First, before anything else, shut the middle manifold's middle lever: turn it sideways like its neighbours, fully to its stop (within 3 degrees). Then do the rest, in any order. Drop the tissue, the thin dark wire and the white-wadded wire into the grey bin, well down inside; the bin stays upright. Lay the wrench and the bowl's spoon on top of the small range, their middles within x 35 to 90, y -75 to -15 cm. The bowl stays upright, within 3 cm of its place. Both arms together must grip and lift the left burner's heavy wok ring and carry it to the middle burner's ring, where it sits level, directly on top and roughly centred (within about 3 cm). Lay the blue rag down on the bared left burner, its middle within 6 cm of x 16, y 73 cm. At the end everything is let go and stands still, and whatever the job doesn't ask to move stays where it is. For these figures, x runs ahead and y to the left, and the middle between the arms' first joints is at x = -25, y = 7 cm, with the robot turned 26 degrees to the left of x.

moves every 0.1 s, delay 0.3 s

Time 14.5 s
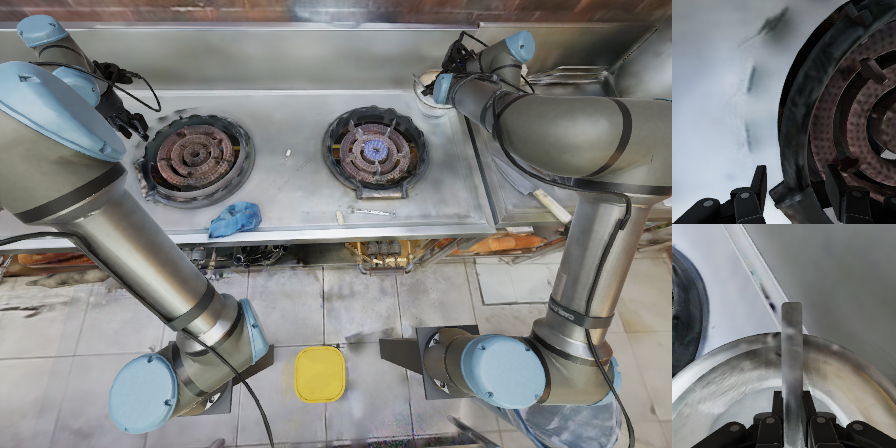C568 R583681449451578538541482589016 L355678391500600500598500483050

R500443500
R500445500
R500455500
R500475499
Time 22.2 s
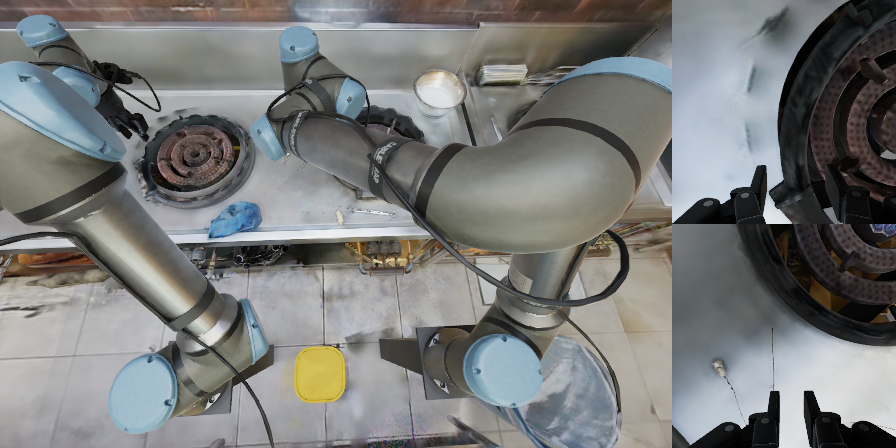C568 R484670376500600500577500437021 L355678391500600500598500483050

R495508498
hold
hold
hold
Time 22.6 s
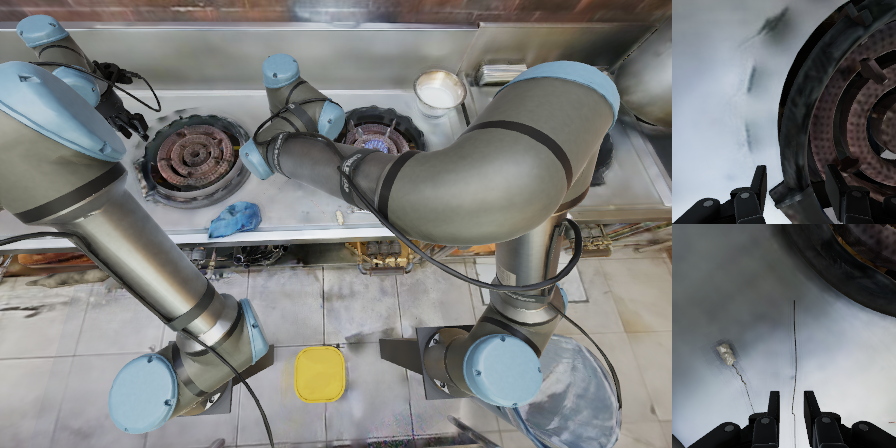C568 R474682374500600500576500435021 L355678391500600500598500483050

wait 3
R501509499
R501519498
R502527496500501500500
R502528496
R502518497
R501509499
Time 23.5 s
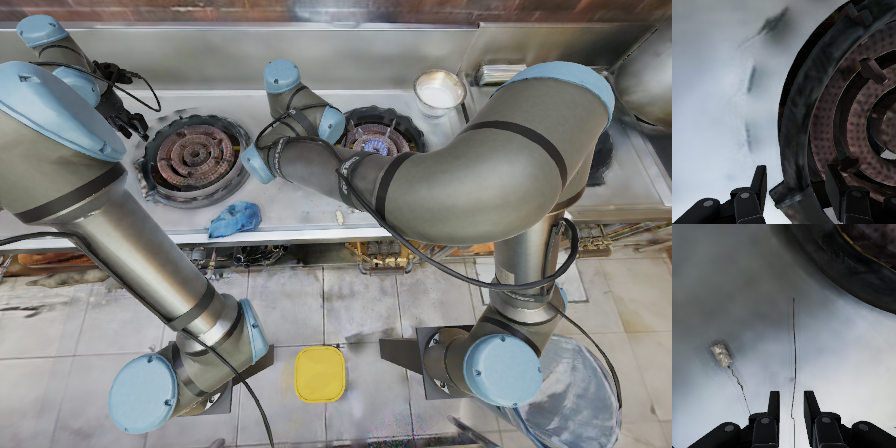C568 R474686373500600500576500435021 L355678391500600500598500483050

hold
hold
hold
hold
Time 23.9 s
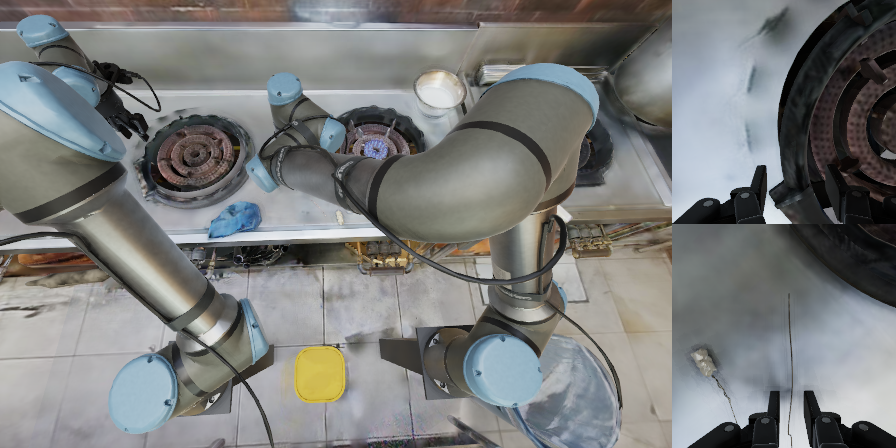C568 R475691372500600500576500435021 L355678391500600500598500483050

hold
R500501500
R500502500
hold
hold
R500501500
hold
R500502500
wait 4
R500499500
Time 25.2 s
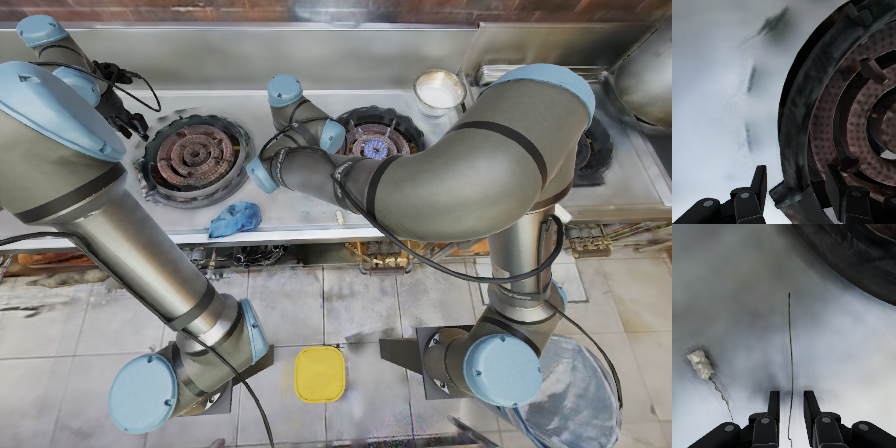C568 R475692372500600500576500435021 L355678391500600500598500483050

R500498499
R500497499
R500497499
R500497500500500500478
R500498500500500500478
R500498500500500500480
R500498501
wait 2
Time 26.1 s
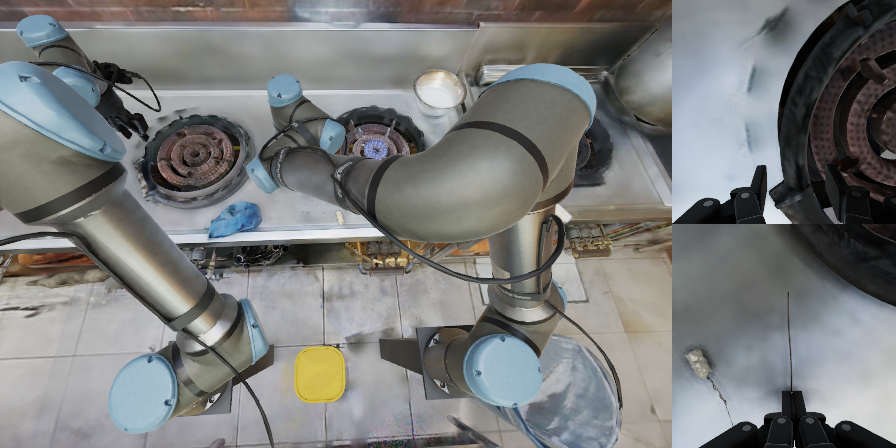C568 R475692372500600500576500435003 L355678391500600500598500483050

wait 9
R500491500
R500482500
R504467496
R508460492
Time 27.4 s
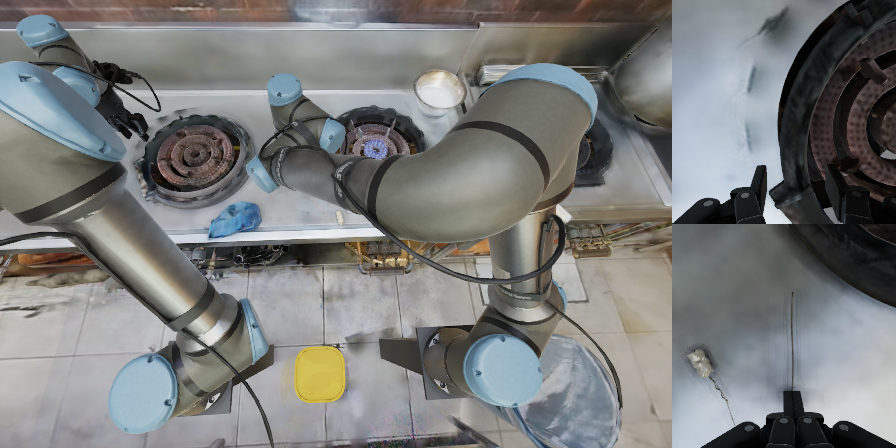C568 R475691372500600500576500435001 L355678391500600500598500483050

R511464490
R511475490
R507489493
R504496496
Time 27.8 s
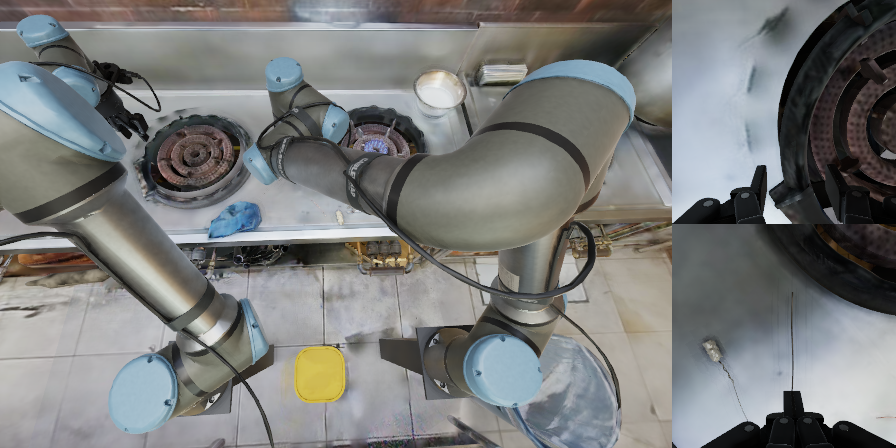C568 R477680370500600500576500435001 L355678391500600500598500483050

R501501499
hold
hold
hold
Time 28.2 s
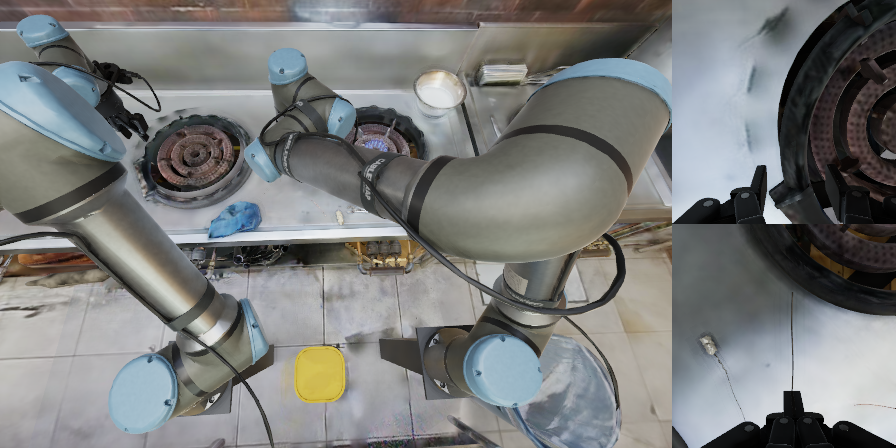C568 R479675368500600500576500435001 L355678391500600500598500483050

R510496496500501500499
R519492493500503500499
R539484486500506500499
R550479482500508500499
R563477477500509500499
R565480477500509500499
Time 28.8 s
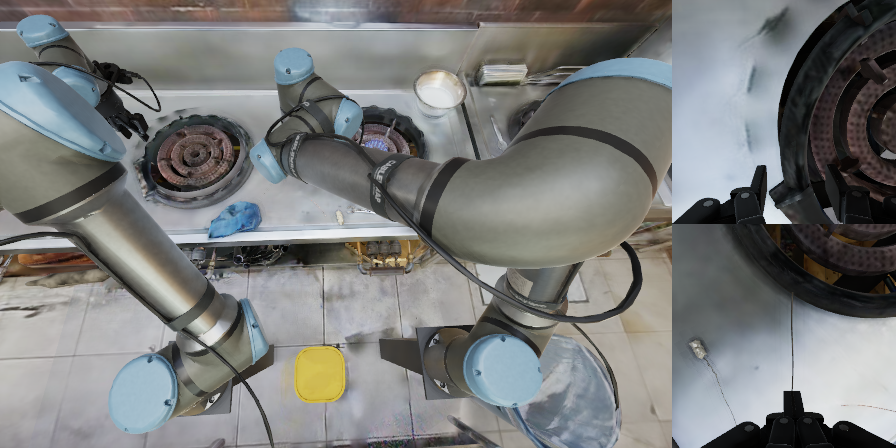C568 R484673366500600500574500433001 L355678391500600500598500483050

R569486475500510500499
R570489475500510500499
R570495475501510500499
R570497475501509500499
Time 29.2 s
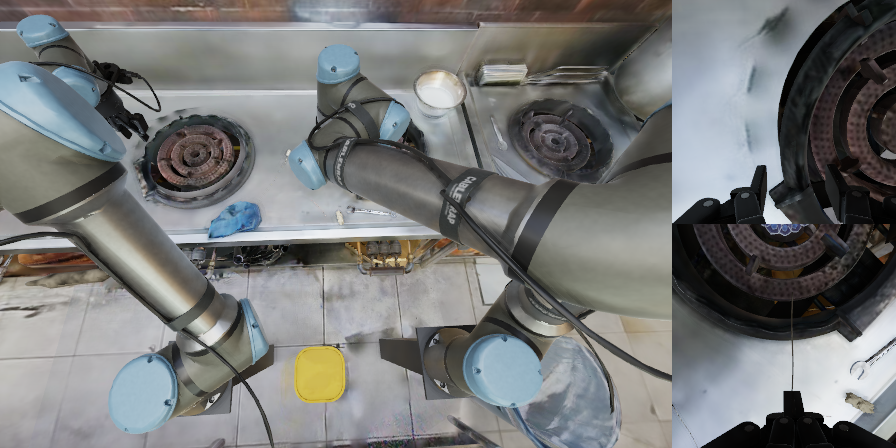C568 R506665358500600500566500425001 L355678391500600500598500483050

R570501475500509500499
R571501475500509500499
R570501475500510501499
R570501474500510501499
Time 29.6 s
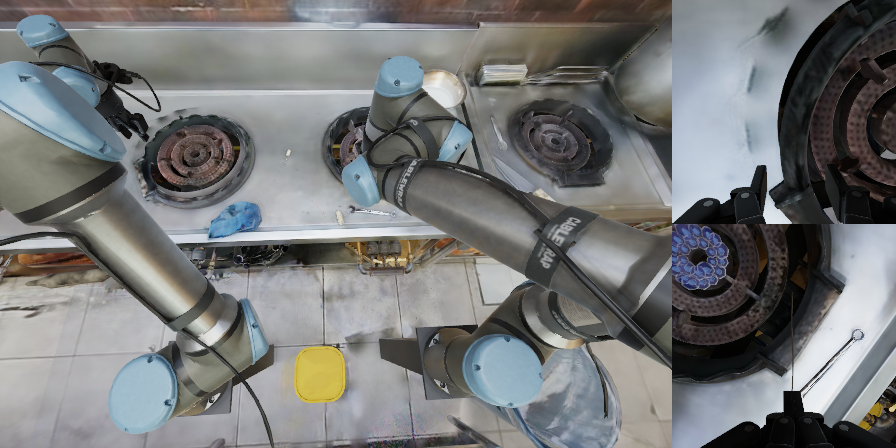C568 R529663350500600500558500419001 L355678391500600500598500483050

R570501475500509500499
R570502474500509500499
R571502474500509500499
R570502473500510500499
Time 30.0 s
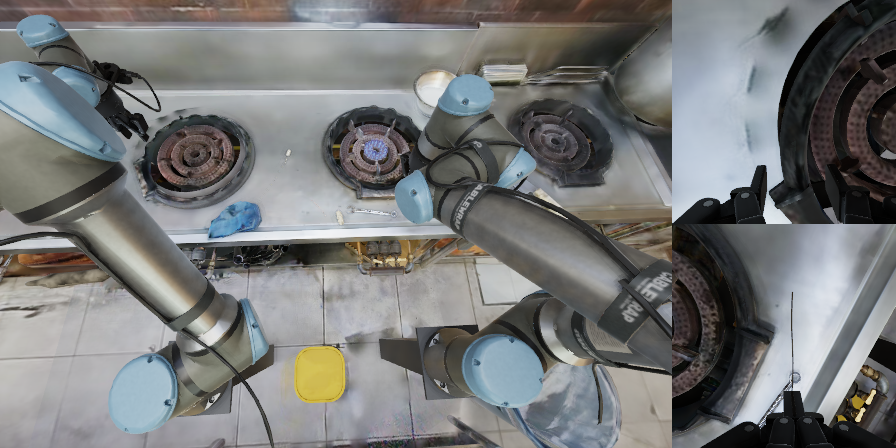C568 R558663339500600500546501411001 L355678391500600500598500483050

R569504471499509500499
R568507469500510500499
R567511467500510500499
R565512466500510500499
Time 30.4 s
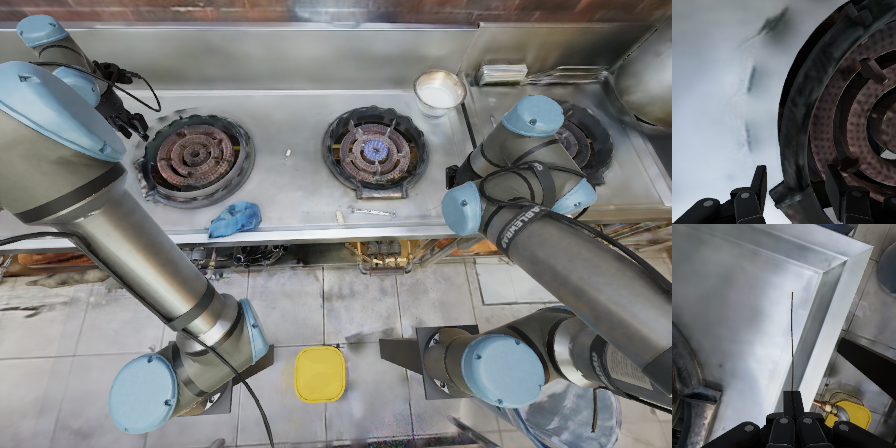C568 R584664330500600501535501406001 L355678391500600500598500483050

R563515463499510500499
R561517461500510500499
R558521459500510500499
R556523457500510500499
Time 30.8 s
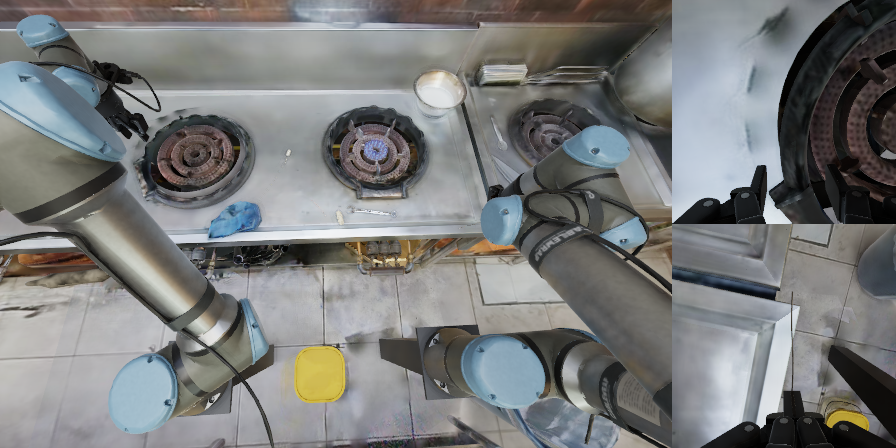C568 R609668317500600500523500403001 L355678391500600500598500483050

R553528455500510500499
R551530453500510500499
R547533452500510501499
R545534450499510501499
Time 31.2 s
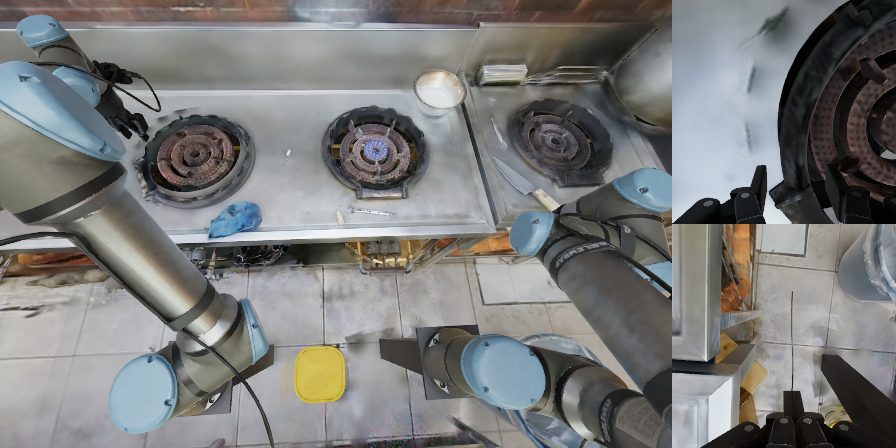C568 R630675302500600500510500401001 L355678391500600500598500483050

R541537449500510501499
R539539448500509500499
R536541447500509500499
R534542447499509500499
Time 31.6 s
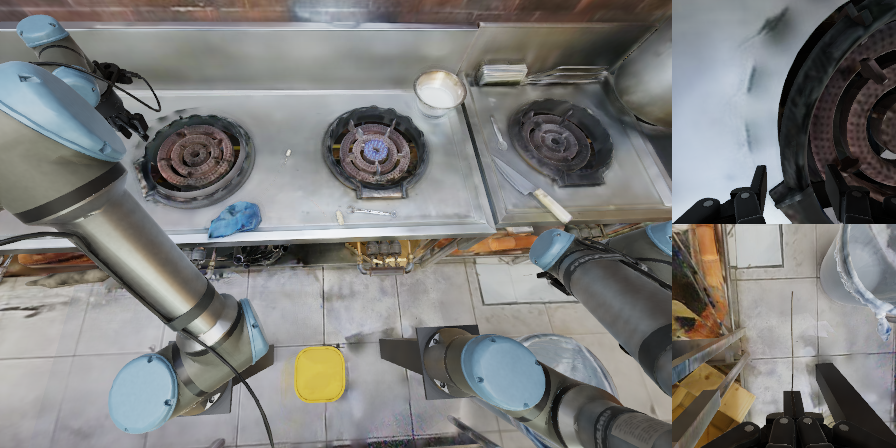C568 R646685287500600501499501400001 L355678391500600500598500483050

R533542446499510500499
R533542446500510500499
R534541447500509500499
R534542448500509501499
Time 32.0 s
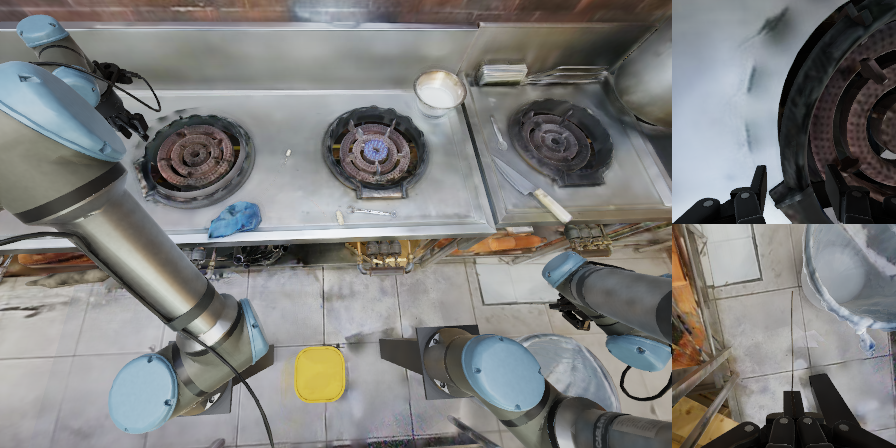C568 R660699268500600501487501401001 L355678391500600500598500483050

R533542448500509501499
R533542447500510500499
R533542447500509500499
R534542447500509500499
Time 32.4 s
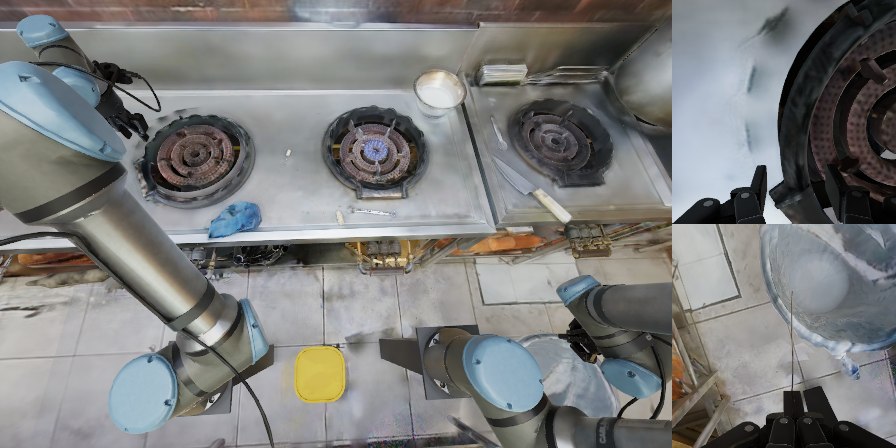C568 R674716246500600500474500403001 L355678391500600500598500483050

R534542447500509501499
R533542448500510500499
R531541450500509500499
R530539452500509500499
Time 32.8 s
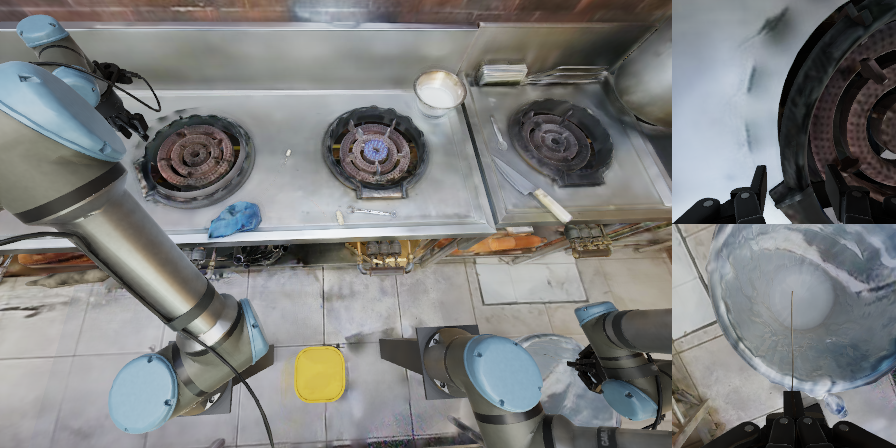C568 R686731226500600500463500407001 L355678391500600500598500483050

R523530462500506501499
R517524471500505501499
R507513486
R502506494
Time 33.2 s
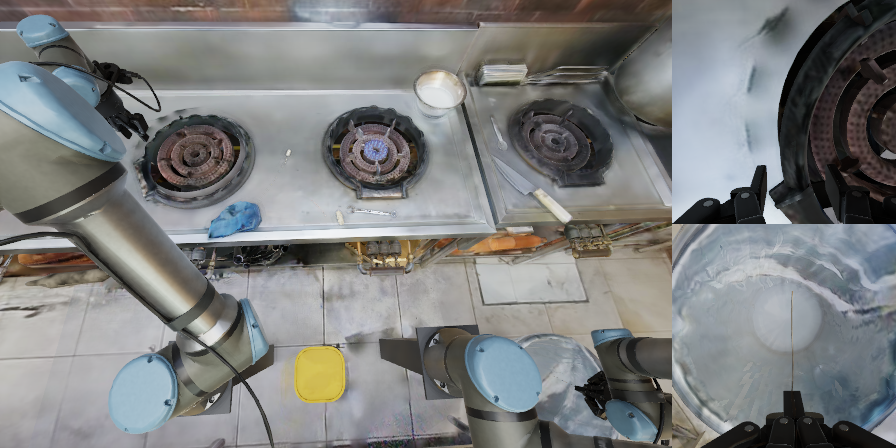C568 R698745208500600501452501412001 L355678391500600500598500483050

R498501500
R498501500
hold
hold
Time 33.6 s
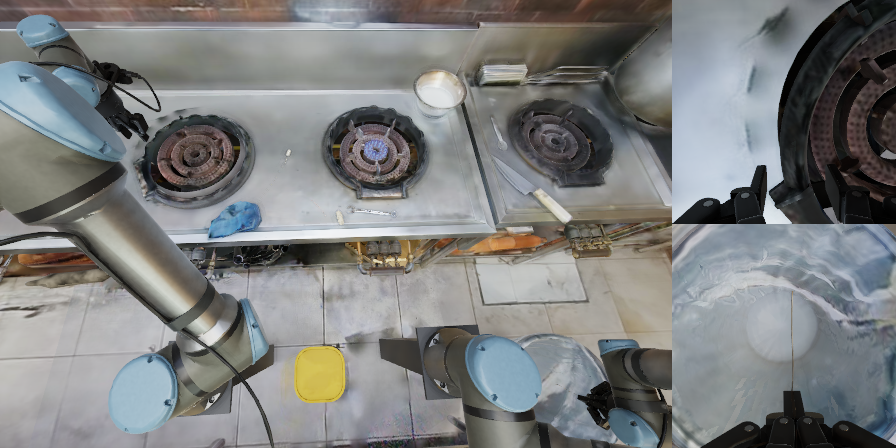C568 R701750203500600501449500414001 L355678391500600500598500483050

R499500500500500500531
R499500500500500500531
R500500500500500500530
R501499500500500500517
R495493509500502500500
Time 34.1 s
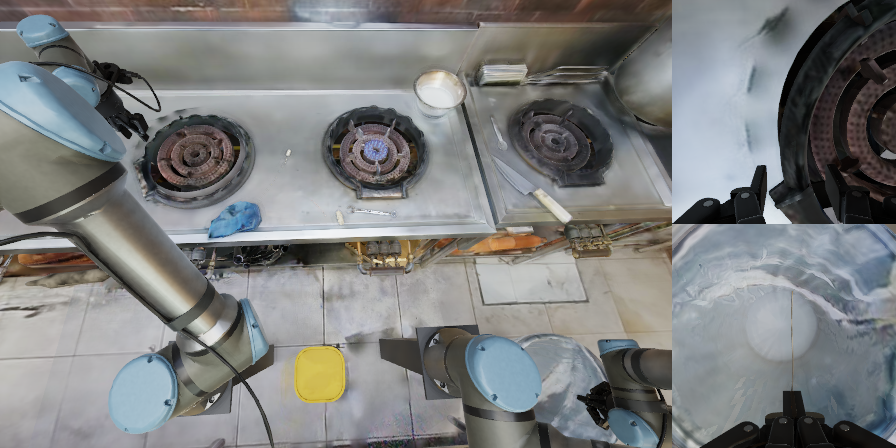C568 R701750203500600501449500414008 L355678391500600500598500483050

R489487517500503500500
R479474533500506500500
R474466542500507500500
R468459552500509500500
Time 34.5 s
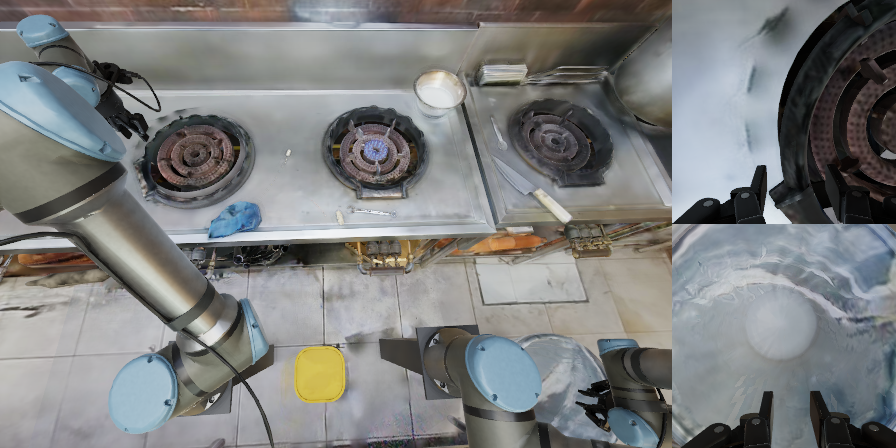C568 R700749204499600501448500414032 L355678391500600500598500483050

R468458553500509499500
R466458555500510499500
R466458554500510499500
R465458555500510500500
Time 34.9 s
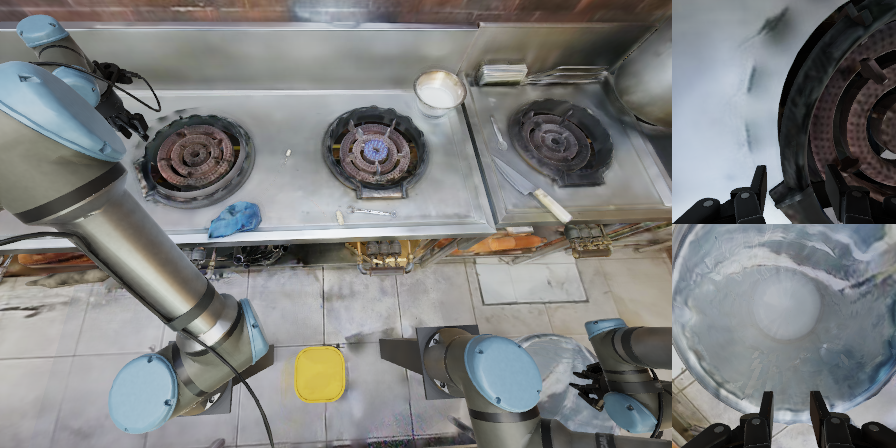C568 R691738217499600500442500419032 L355678391500600500598500483050

R465457554500510500500
R465457554500510500500
R465458554500510500500
R465458554500509500500
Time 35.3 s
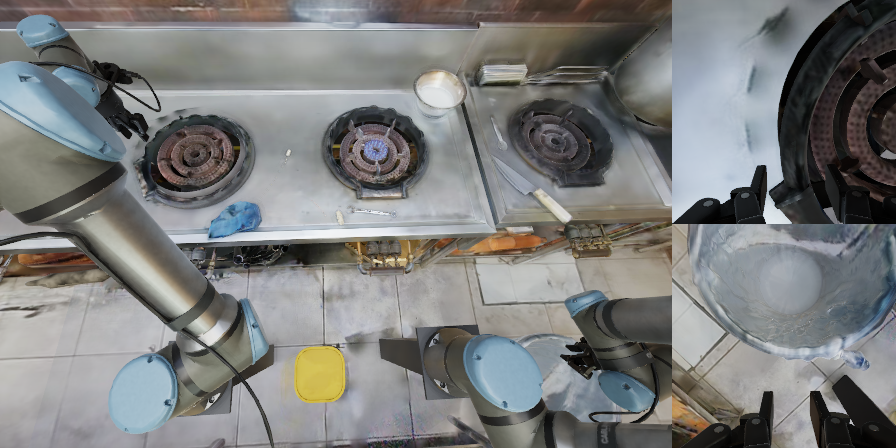C568 R677721239500600500431500428032 L355678391500600500598500483050

R465458554500509500500
R465458553500510500500
R465458554500510500500
R463460554500510500500
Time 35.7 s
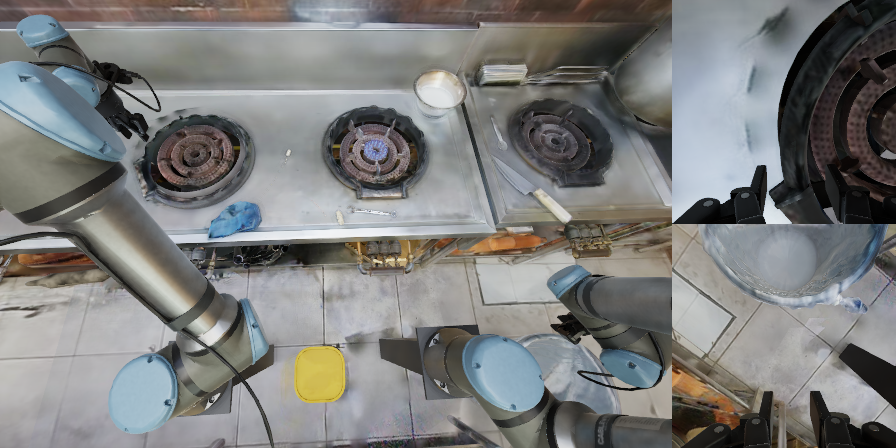C568 R664706259500600500422500437032 L355678391500600500598500483050

R462460554500510500500
R458463553500510500500
R456464552500510499500
R452468551500510499500
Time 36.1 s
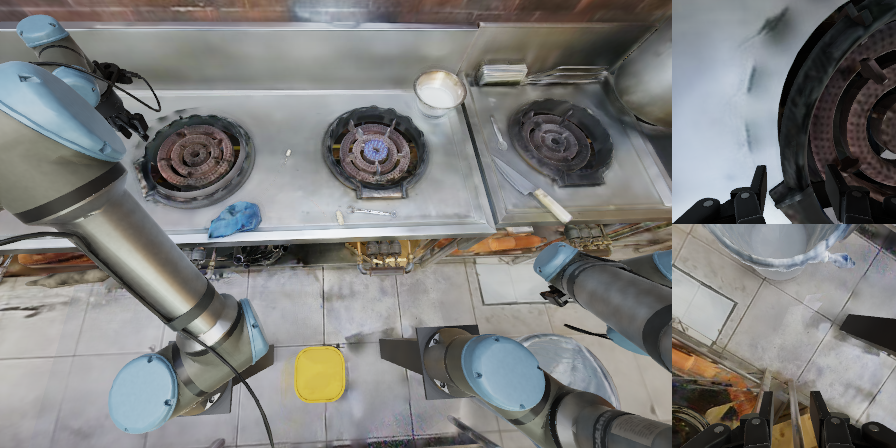C568 R651691279500600500415500447032 L355678391500600500598500483050

R451469551500511500500
R447473549500511500500
R445475548501511500500
R441480545501510500500
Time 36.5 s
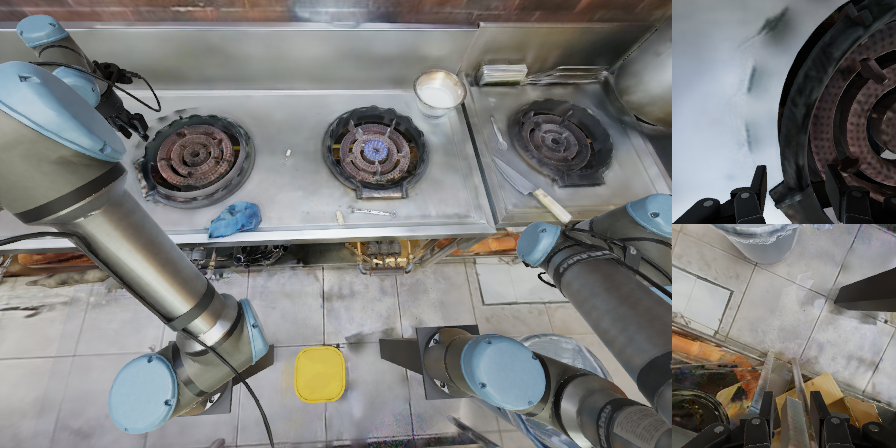C568 R634678298500600500409500459032 L355678391500600500598500483050

R440481545500510500500
R437486542500510500500
R436488541500511500500
R434493537500510500500
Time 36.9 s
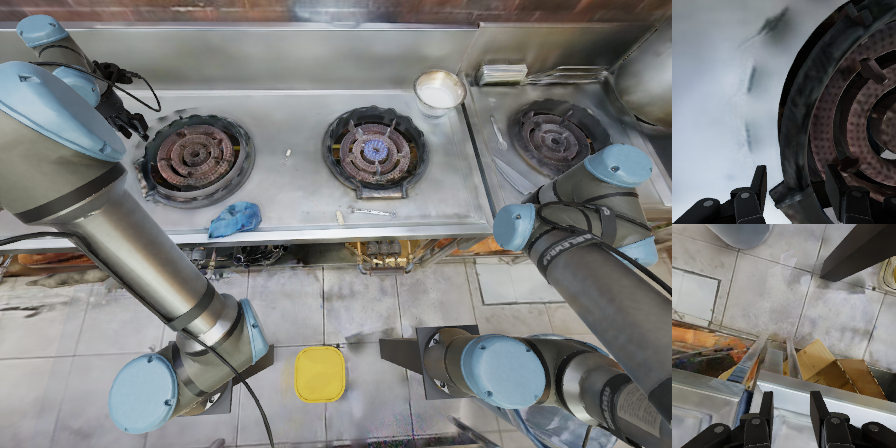C568 R613669315500600501404500472032 L355678391500600500598500483050

R433494537499510500500
R431497534500510500500
R431499533500510500500
R430500532500510500500
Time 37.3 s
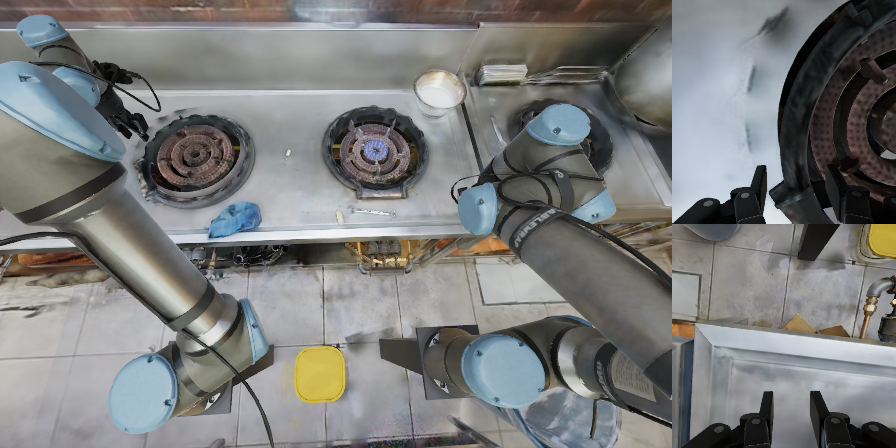C568 R593665328500600501401500483032 L355678391500600500598500483050

R430501532500510500500
R429501532500510500500
R430501532500510500500
R430500533500510500500
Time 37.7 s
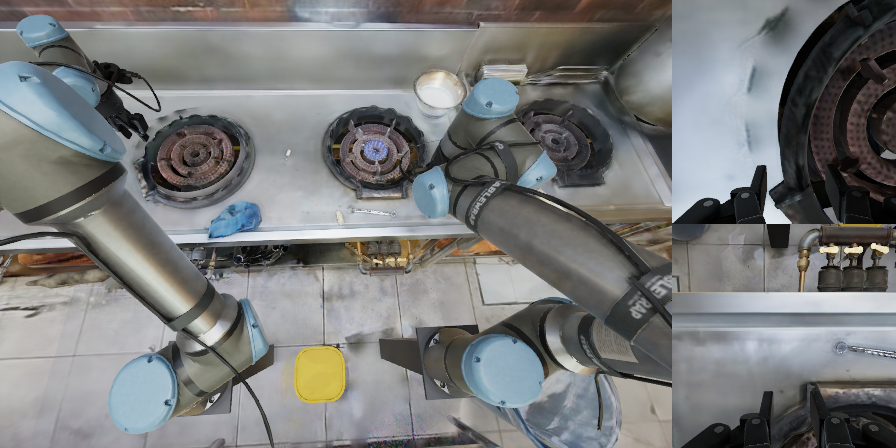C568 R564665342500600500400500497032 L355678391500600500598500483050

R430501531500510500500
R430501531500509500500
R430502531499509500500
R430502532499510500500
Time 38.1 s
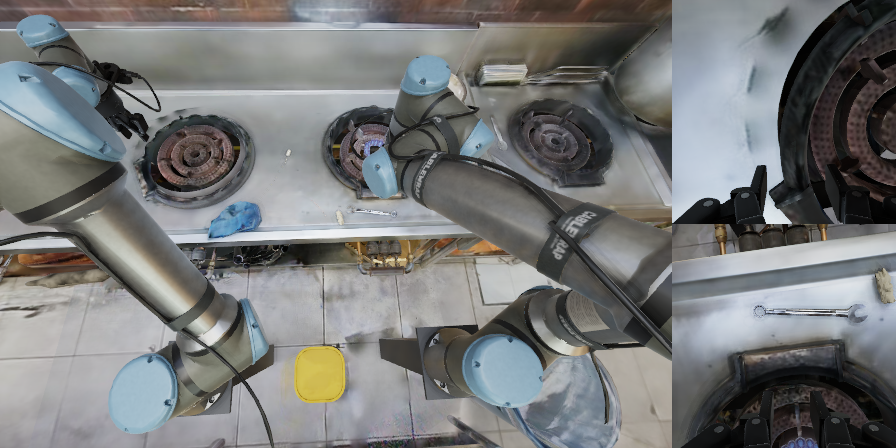C568 R539665354500600501400500510032 L355678391500600500598500483050

R430502531500510500500
R430505531500510500500
R430508531500510499500
R432516531499508499500
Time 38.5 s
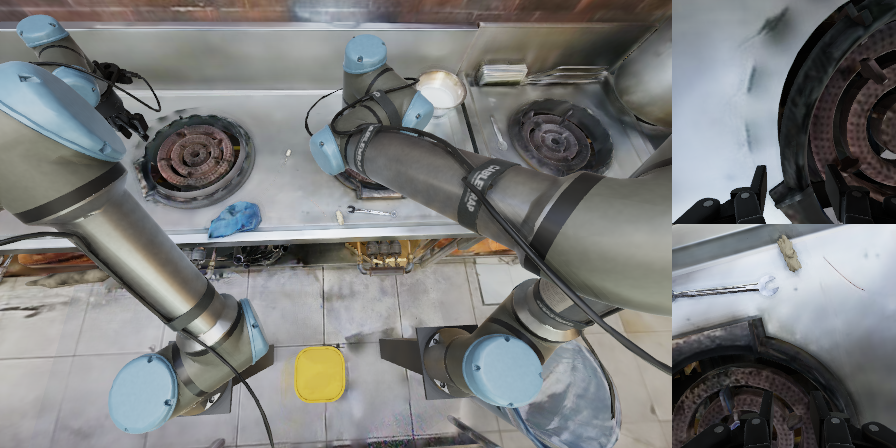C568 R516665365500600500402500520032 L355678391500600500598500483050

R433521529500506500500
R438529527
R441532525
R456529519
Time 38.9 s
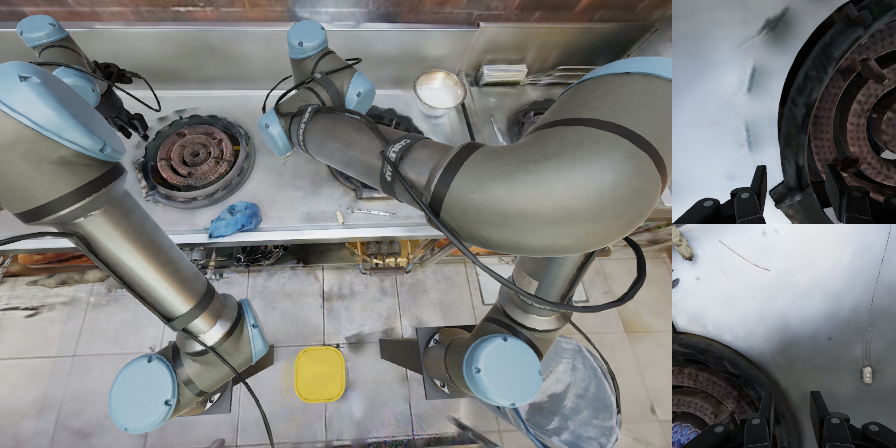C568 R488668378500600500406500533032 L355678391500600500598500483050

R468524514
R485513506
R492506502
hold
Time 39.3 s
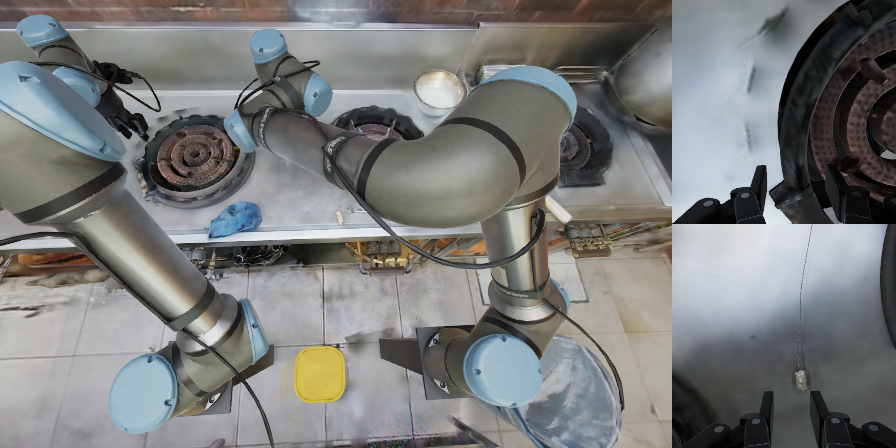C568 R468679387500600501406500535032 L355678391500600500598500483050

hold
hold
hold
hold
